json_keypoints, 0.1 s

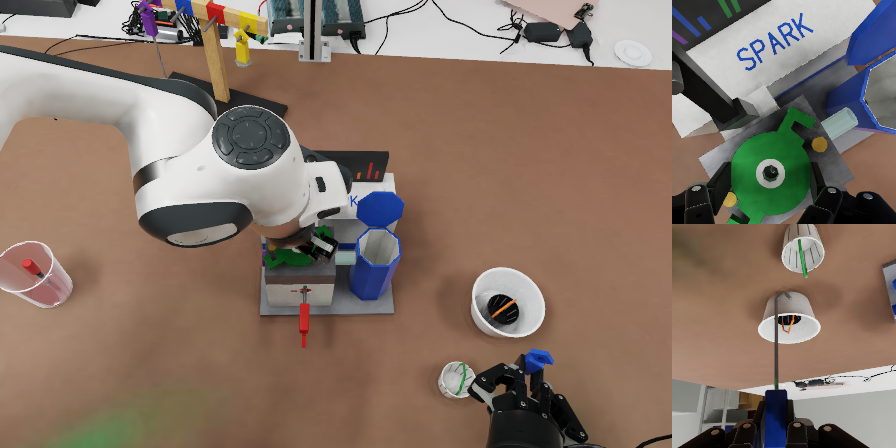R 152 -279 243, 74 -41 -53, 49 87 1, 20. L 355 23 168, 20 -10 -97, -49 -87 -1, 68. Camera 12 5 848, 49 -5 -87, 1 -100 7
{"right": {"points": [63.3, -229.9, 307.2, 142.5, -296.4, 243.1, 161.9, -261.5, 243.4]}, "left": {"points": [331.1, 35.0, 284.8, 333.4, -15.7, 167.5, 376.0, 60.9, 168.0]}}

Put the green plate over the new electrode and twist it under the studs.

{"right": {"points": [64.5, -230.6, 309.8, 148.5, -288.4, 245.7, 158.3, -271.0, 246.0]}, "left": {"points": [331.2, 30.3, 271.6, 342.6, -3.1, 154.5, 366.1, 38.5, 154.6]}}
